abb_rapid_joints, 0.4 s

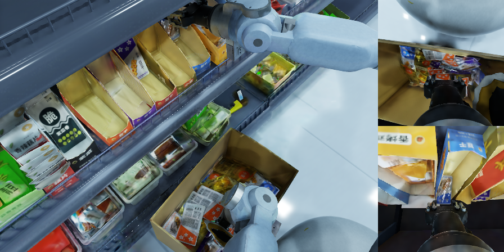R joints -18 63 -17 79 -126 17 -31, 779 -158 658, 96 5 -29, -5 100 -1, 58. L joints 40 -66 39 -85 82 -8 61, 352 46 263, 28 -4 -96, -25 96 -11, 57. Camera 228 291 1179, 38 -37 -85, -69 -72 0
T_ROB_R: MoveAbsJ [-18.5,63.0,-17.4,79.2,-126.5,17.0,-31.3], vmax, fine, tool0;
T_ROB_R: g_MoveTo 58.1;
T_ROB_L: MoveAbsJ [40.1,-66.0,39.1,-84.8,81.6,-7.6,60.5], vmax, fine, tool0;
T_ROB_L: g_MoveTo 57.4;

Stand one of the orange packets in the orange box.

T_ROB_R: MoveAbsJ [-18.1,64.0,-17.4,78.2,-126.6,17.0,-32.0], vmax, fine, tool0;
T_ROB_R: g_MoveTo 52.4;
T_ROB_L: g_MoveTo 51.5;
